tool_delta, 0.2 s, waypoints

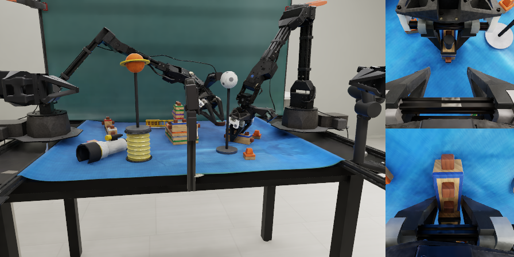R 161 259 981, -22 97 14, -56 -1 -83, 31. L 99 195 1021, 56 72 -40, -55 -3 -84, 56. Camera 274, 0 22 98, 100 0 0

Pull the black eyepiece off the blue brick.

R500500500500500500489 L511500499501502501501
